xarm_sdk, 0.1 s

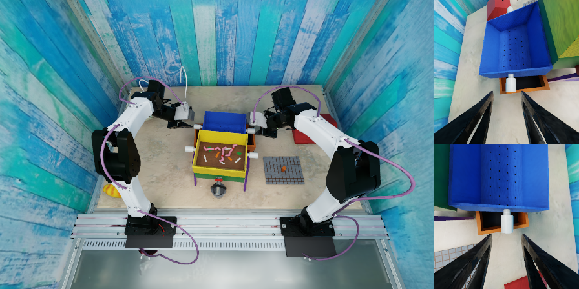R 372 -129 142, 29 46 -84, 96 -11 27, 43. L 405 159 157, 16 -70 -69, -95 8 -30, 44. Camera -108 22 852, 49 3 -87, 1 -100 -2
right.set_servo_cartesian([372.1, -129.1, 142.1, 161.9, -27.9, 92.3])
right.set_gripper_position(402)
left.set_servo_cartesian([404.6, 159.1, 156.6, -156.4, -40.8, -111.0])
left.set_gripper_position(414)

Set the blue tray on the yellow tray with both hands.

right.set_servo_cartesian([371.2, -126.6, 142.2, 163.0, -28.4, 92.4])
right.set_gripper_position(412)
left.set_servo_cartesian([403.6, 166.4, 141.3, -160.3, -38.1, -108.0])
